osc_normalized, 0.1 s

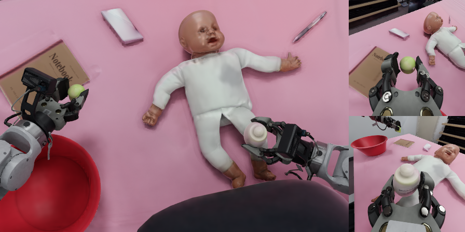R 330 -176 136, 53 83 -17, 84 -54 -1, 62. L 502 217 163, 69 -57 -44, -59 -80 12, 41. Camera 189 32 1038, 23 -4 -97, -17 -99 0

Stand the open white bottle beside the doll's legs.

[-0.009, -0.083, -0.015, -0.005, -0.007, -0.017, 0.65, 0.049, 0.062, -0.044, 0.019, 0.025, 0.085, 1.00]
